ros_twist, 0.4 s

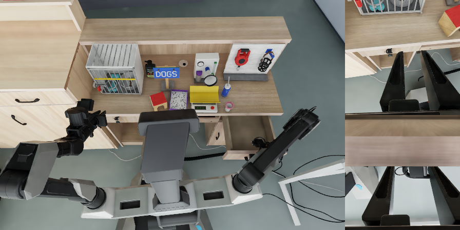R 112 -475 -62, 18 0 -98, -9 -100 -1, 37. L 315 266 265, 82 -18 -55, -19 -98 4, 20. Camera -109 -16 997, 46 -3 -89, -10 -100 -2

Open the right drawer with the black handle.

right_twist: {linear: {x: 0.001, y: 0.004, z: 0.000}, angular: {x: 0.01, y: 0.00, z: 0.01}}
right_gripper: {position: 0.000}
left_twist: {linear: {x: 0.000, y: 0.000, z: 0.000}, angular: {x: 0.00, y: 0.00, z: 0.00}}
left_gripper: {position: 0.020}
